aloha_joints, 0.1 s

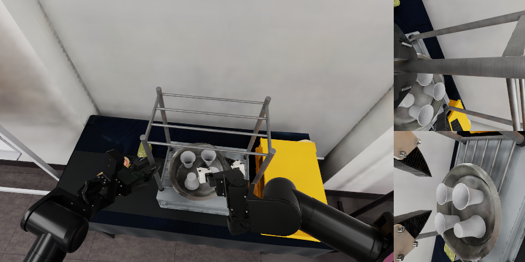R joints -50 -40 71 -114 82 -29 63, 545 -16 299, 68 22 -70, -31 95 0, 66. L joints 13 33 0 -126 25 45 -17, 493 192 349, 74 -47 -47, -53 -85 0, 18. Camera 152 3 1051, 57 7 -82, 12 -99 0
[0.220, 0.569, 0.003, -2.197, 0.439, 0.787, -0.305, 0.22, -0.879, -0.697, 1.244, -1.994, 1.437, -0.513, 1.092, 0.80]

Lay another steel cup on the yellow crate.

[0.220, 0.569, 0.003, -2.197, 0.439, 0.787, -0.305, 0.00, -0.866, -0.679, 1.259, -1.955, 1.472, -0.500, 1.063, 0.80]
